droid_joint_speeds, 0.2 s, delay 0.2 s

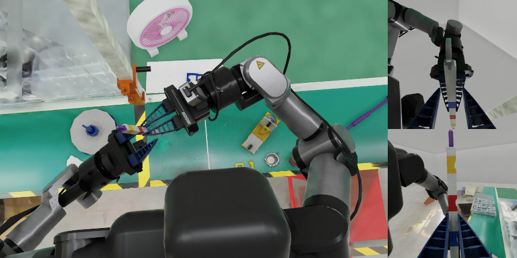R joints -46 -34 31 -97 46 -69 18, 260 101 423, -43 90 5, 90 43 0, 14. L joints 5 59 -38 -111 12 -60 -113, 259 103 356, 38 -81 45, 90 43 1, 36. Camera 129 3 1147, 17 -1 -99, -8 -100 0

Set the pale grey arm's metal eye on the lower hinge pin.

[0.00, 0.00, 0.00, 0.00, 0.00, 0.00, 0.00, 1.00, -0.01, -0.01, 0.00, -0.03, 0.00, 0.04, 0.00, 0.69]
